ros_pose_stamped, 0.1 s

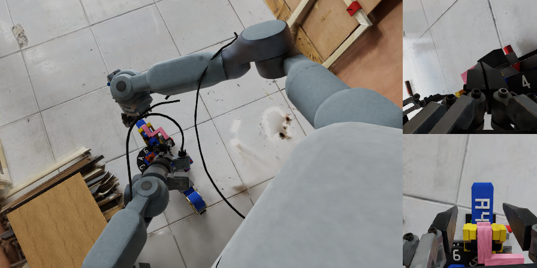R 532 -145 143, 13 0 -99, -25 -97 -4, 52. L 396 -147 164, 36 -61 -71, -43 56 -70, 2. Camera 124 44 1181, 19 -26 -95, -80 -60 0
right_pose: {position: {x: 0.5317, y: -0.1453, z: 0.1426}, orientation: {x: -0.990, y: 0.127, z: -0.064, w: 0.010}}
right_gripper: {position: 0.0517}
left_pose: {position: {x: 0.3961, y: -0.1473, z: 0.1636}, orientation: {x: -0.282, y: 0.881, z: -0.372, w: 0.084}}
left_gripper: {position: 0.0018}

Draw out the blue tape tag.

right_pose: {position: {x: 0.5384, y: -0.1529, z: 0.1094}, orientation: {x: -0.987, y: 0.148, z: -0.053, w: -0.010}}
right_gripper: {position: 0.0525}
left_pose: {position: {x: 0.3961, y: -0.1474, z: 0.1637}, orientation: {x: -0.282, y: 0.880, z: -0.372, w: 0.084}}
left_gripper: {position: 0.0020}
